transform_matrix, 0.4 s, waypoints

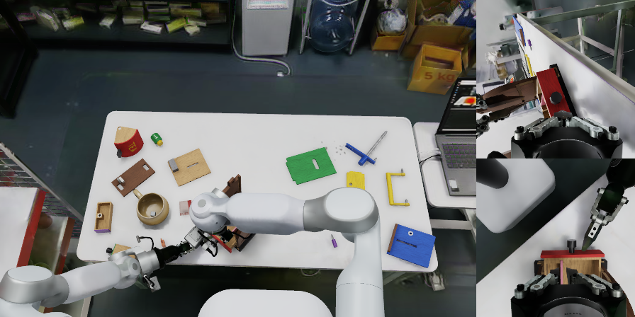R 415 68 90, 8 -7 -99, 64 77 -1, 12. L 426 116 33, 46 -85 -26, 11 34 -93, 0. Camera 48 -13 1338, 46 3 -89, 3 -100 -2
right matrix: -0.762 0.642 0.078 0.415 0.638 0.767 -0.073 0.068 -0.107 -0.005 -0.994 0.090; gripper: 0.012
left matrix: -0.881 0.109 0.460 0.426 -0.400 0.344 -0.849 0.116 -0.251 -0.933 -0.259 0.033; gripper: 0.000

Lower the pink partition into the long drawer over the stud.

right matrix: -0.763 0.642 0.078 0.415 0.638 0.767 -0.073 0.068 -0.107 -0.006 -0.994 0.091
left matrix: -0.881 0.113 0.460 0.440 -0.400 0.344 -0.849 0.106 -0.254 -0.932 -0.258 0.034
